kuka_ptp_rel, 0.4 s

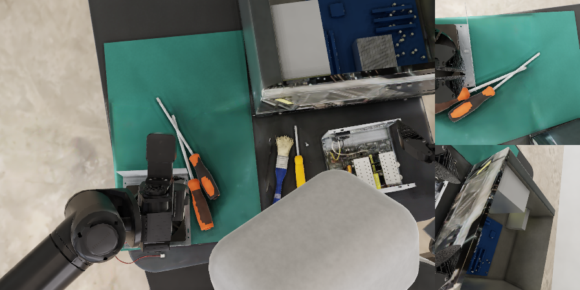R joints 59 -8 -47 -159 -29 44 33, 260 -335 252, 77 22 -60, 26 -96 -2, 92. L joints -25 53 -60 -128 103 42 68, 291 113 84, 34 -14 -93, -39 -92 0, 4. Camera 151 62 1157, 16 -5 -99, -32 -95 0

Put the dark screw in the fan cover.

L: PTP_REL {A1 2.27, A2 1.06, A3 0.92, A4 1.18, A5 -1.71, A6 -3.69, A7 -1.26}
L: GRIP(0.0)
